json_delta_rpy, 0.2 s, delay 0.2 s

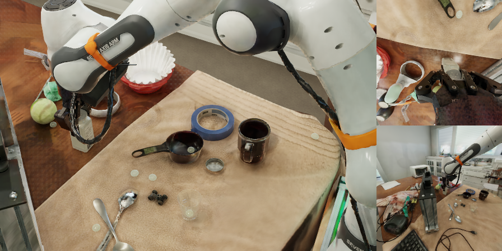R 691 -91 60, 0 -1 -100, 7 100 -1, 43. Camera 38 814 1084, 28 -67 -68, -92 -38 0

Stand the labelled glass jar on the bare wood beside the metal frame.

{"arm": {"position": {"x": 0.1, "y": -1.1, "z": 0.9}, "rotation": {"roll": -0.4, "pitch": 0.0, "yaw": 0.3}, "grip": 0.67}}
